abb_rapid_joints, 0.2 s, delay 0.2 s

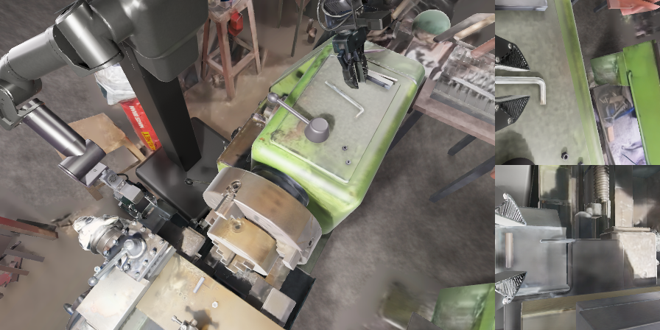R joints 53 -38 -8 -107 -32 24 4, 136 -406 -312, 40 6 -91, 13 -99 -1, 55. L joints -69 74 -57 -114 129 52 55, 504 289 100, 57 -7 -82, -12 -99 0, 31. Camera 661 -423 833, -28 33 -90, 76 65 0
T_ROB_R: MoveAbsJ [53.3,-37.7,-8.2,-106.9,-32.2,24.3,3.5], vmax, fine, tool0;
T_ROB_R: g_MoveTo 55.4;
T_ROB_L: MoveAbsJ [-69.5,73.9,-57.2,-114.2,128.6,51.7,54.9], vmax, fine, tool0;
T_ROB_L: g_MoveTo 30.7;

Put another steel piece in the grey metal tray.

T_ROB_R: MoveAbsJ [63.0,-39.2,-16.8,-118.5,-36.5,28.9,1.9], vmax, fine, tool0;
T_ROB_R: g_MoveTo 55.7;
T_ROB_L: g_MoveTo 32.1;
